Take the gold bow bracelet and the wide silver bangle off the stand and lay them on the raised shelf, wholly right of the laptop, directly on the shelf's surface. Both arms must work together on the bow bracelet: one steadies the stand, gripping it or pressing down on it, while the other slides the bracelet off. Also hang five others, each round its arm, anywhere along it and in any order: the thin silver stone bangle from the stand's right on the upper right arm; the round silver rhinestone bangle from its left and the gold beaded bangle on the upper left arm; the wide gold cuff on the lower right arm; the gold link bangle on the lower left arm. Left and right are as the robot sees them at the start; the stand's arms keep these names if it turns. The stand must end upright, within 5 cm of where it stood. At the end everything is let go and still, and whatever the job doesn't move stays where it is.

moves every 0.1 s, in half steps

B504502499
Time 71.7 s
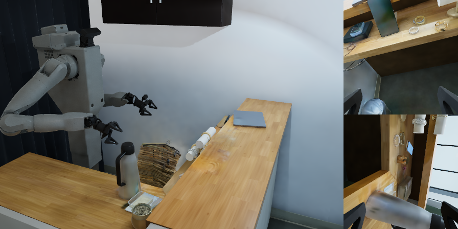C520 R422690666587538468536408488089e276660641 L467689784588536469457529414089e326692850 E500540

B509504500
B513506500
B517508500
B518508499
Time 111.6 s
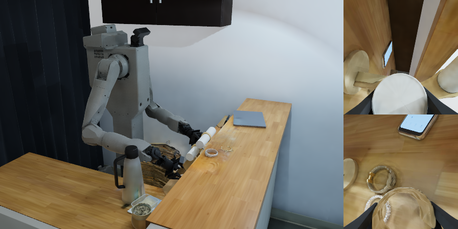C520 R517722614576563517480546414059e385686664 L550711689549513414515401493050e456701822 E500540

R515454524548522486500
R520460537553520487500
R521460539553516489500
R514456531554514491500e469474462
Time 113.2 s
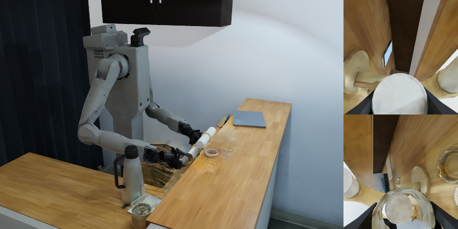C520 R523709632586533538471594483059e380683662 L550711689549513414515401493050e456701822 E500540

R504486494
R505490496
R503494497
R501496497
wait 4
R504498505
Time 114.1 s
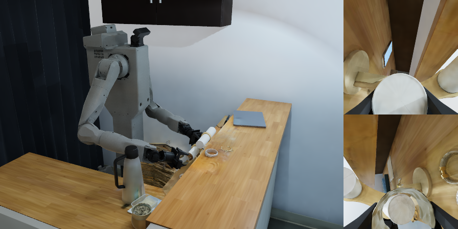C520 R523707632587533537472594483059e379683661 L550711689549513414515401493050e456701822 E500540

R508496510
R509496514e489472466
R509496512e485464454
R503498507e487466458
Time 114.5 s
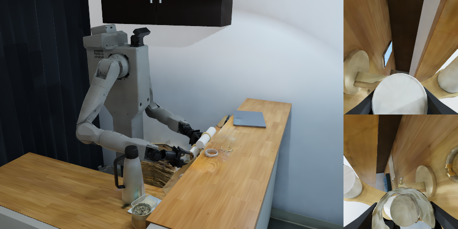C520 R525707635587532538472595484059e378680657 L550711689549513414515401493050e456701822 E500540

R503496501
R504502511
R504506518e497488486
R503514514504500500500e498488484
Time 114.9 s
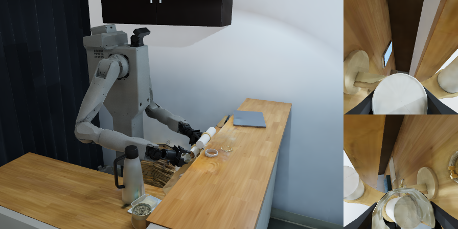C520 R525707636587532537472595484059e377677654 L550711689549513414515401493050e456701822 E500540

R500514506504498500500
R503510497506500498500
R504514500506500498500
R501516504506500498500e504494492
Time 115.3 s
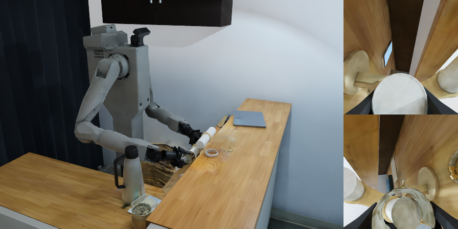C520 R526708636588529538474596487059e378677653 L550711690549513414515401493050e456701822 E500540

R502518512511498496500e505498496
R502518510517498494500
R505512509520498490500
R506510511517500494500
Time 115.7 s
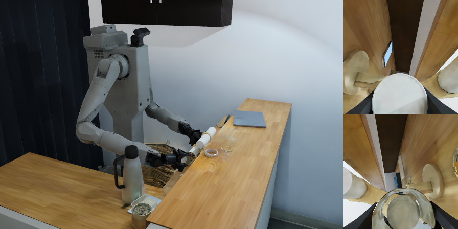C520 R526710637589520541479598498059e379677654 L550711690549513414515401493050e456701822 E500540

R506508515513500495500e508506504
R507504519513500495500e506502500
R508504516513500495500
R507504506509500497500
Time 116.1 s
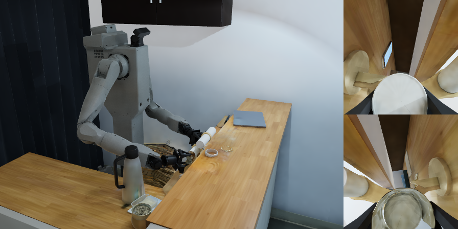C520 R527711641590513542483598506059e380679655 L550711690549513414515401493050e456701822 E500540

R507502508
R508502516
R507502519
R509498518
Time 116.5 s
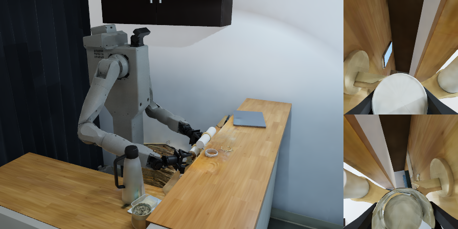C520 R528711642590512542483598507059e381679656 L550711690549513414515401493050e456701822 E500540

R510500520
R510500520
R510500520e504500499
R510498520e504500499
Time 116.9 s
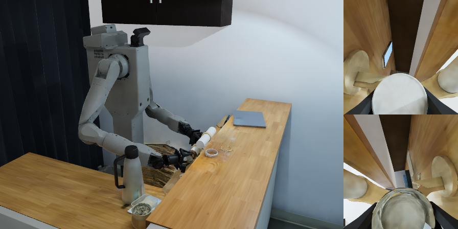C520 R530711645590512542483598508059e381680657 L550711690549513414515401493050e456701822 E500540

R506498515
R506500511
R507500512
R508500516
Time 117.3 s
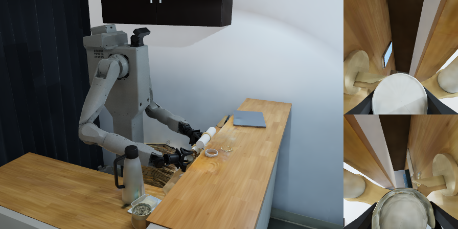C520 R531711647590512542483598508059e381680657 L550711690549513414515401493050e456701822 E500540

R509500518
R509498518
R510498520
R510498520
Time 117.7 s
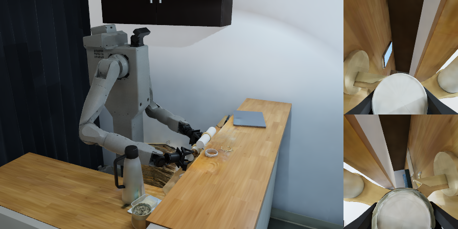C520 R532711649590512542483598508059e382681658 L550711690549513414515401493050e456701822 E500540

R510498520
R509498518
R506498511
R505498507
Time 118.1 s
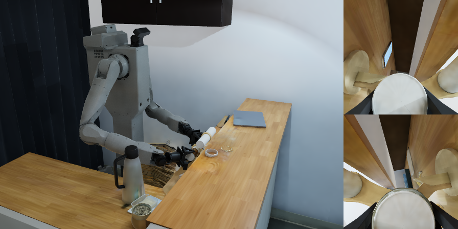C520 R533711652590512542483598508059e382682659 L550711690549513414515401493050e456701822 E500540

R504498505e505508509
R504498505e503508509
R502500506
hold
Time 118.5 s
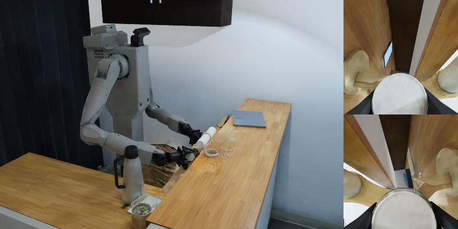C520 R533711652590512542483598508059e382682660 L550711690549513414515401493050e456701822 E500540

hold
hold
R500500500500498500518
R500504500500500500518
